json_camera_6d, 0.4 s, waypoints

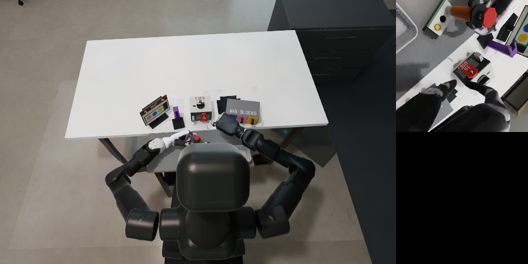R 83 -25 1134, -38 0 92, -76 -56 -31, 12, tips 1 97 166, 0 133 176, -12 94 122, -29 102 125, -46 106 121. L -7 49 1169, 87 43 -24, 50 -77 40, 22, tips -2 108 157, -2 156 162, 11 110 106, 31 106 108, 49 108 108. Camera 1174, -1 -46 -89
{"right": {"position": [0.083, -0.025, 1.134], "rotation": [-0.522, 0.825, -0.214, -0.763, -0.564, -0.315], "gripper": 0.012, "thumb": [0.001, 0.097, 0.166], "index": [0.000, 0.133, 0.176], "middle": [-0.012, 0.094, 0.122], "ring": [-0.029, 0.102, 0.125], "little": [-0.046, 0.106, 0.121]}, "left": {"position": [-0.007, 0.049, 1.169], "rotation": [0.010, 0.470, 0.883, 0.495, -0.769, 0.404], "gripper": 0.022, "thumb": [-0.002, 0.108, 0.157], "index": [-0.002, 0.156, 0.162], "middle": [0.011, 0.110, 0.106], "ring": [0.031, 0.106, 0.108], "little": [0.049, 0.108, 0.108]}}

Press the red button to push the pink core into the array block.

{"right": {"position": [0.009, -0.007, 1.102], "rotation": [-0.452, 0.679, -0.579, -0.596, -0.713, -0.370], "gripper": 0.009, "thumb": [0.001, 0.096, 0.167], "index": [0.000, 0.133, 0.176], "middle": [-0.012, 0.094, 0.122], "ring": [-0.029, 0.102, 0.125], "little": [-0.045, 0.106, 0.121]}, "left": {"position": [-0.008, 0.048, 1.169], "rotation": [0.010, 0.470, 0.883, 0.495, -0.769, 0.404], "gripper": 0.000, "thumb": [-0.002, 0.108, 0.157], "index": [-0.002, 0.156, 0.162], "middle": [0.011, 0.110, 0.106], "ring": [0.031, 0.106, 0.108], "little": [0.049, 0.108, 0.108]}}
